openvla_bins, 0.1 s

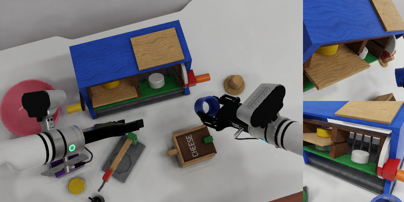R 138 16 871, -58 -23 78, 69 -66 31, 50. L -50 51 819, 69 -16 71, 71 -5 -70, 56. Camera 947, 0 -29 -96

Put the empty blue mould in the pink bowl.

109 130 124 141 112 114 151 127 128 128 128 128 128 230
